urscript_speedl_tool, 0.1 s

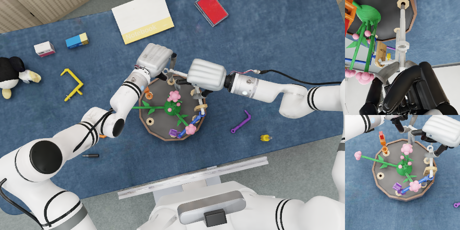R 49 800 153, -48 71 -51, -87 -33 36, 47, tips -23 95 123, -38 135 140, -30 83 79, -44 83 63, -60 81 54. L -1 815 225, 67 71 -22, 30 1 95, 10, tips 15 101 114, 42 113 137, 32 81 77, 43 81 61, 56 86 48. Camera 1008, 0 99 10, 100 0 0

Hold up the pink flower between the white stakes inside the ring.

speedl(in_tool([0.000, 0.000, 0.000, 0.00, 0.00, 0.00]), a=5) # right
rq_move(120) # right
set_thumb([0.000, 0.000, 0.000]) # right
set_index([0.000, 0.000, 0.000]) # right
set_middle([0.000, 0.000, 0.000]) # right
set_ring([0.000, 0.000, 0.000]) # right
set_little([0.000, 0.000, 0.000]) # right
speedl(in_tool([0.007, 0.001, 0.005, 0.00, 0.00, 0.00]), a=5) # left
rq_move(255) # left
set_thumb([0.000, 0.000, 0.000]) # left
set_index([0.000, 0.000, 0.000]) # left
set_middle([0.000, 0.000, 0.000]) # left
set_ring([0.000, 0.000, 0.000]) # left
set_little([0.000, 0.000, 0.000]) # left
